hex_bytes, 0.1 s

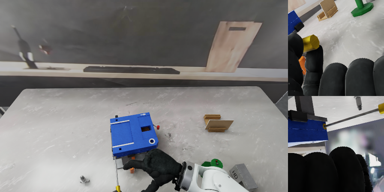R -19 560 182, -75 53 -40, 58 22 -79, 71, tips -27 -105 192, -10 -198 205, 2 -129 114, 45 -151 89, 21 -128 75. L -88 607 155, 55 -44 72, 51 85 13, 11, tips -15 151 200, -17 160 188, -16 130 115, -2 131 104, 11 127 98. Camera 711, 0 70 72, 100 -1 0

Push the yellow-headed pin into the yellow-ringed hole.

8008008008008008004138008008008008008008008008008008008008008008007E080081B800800800FFF800800800800800800800800800800800800800800800
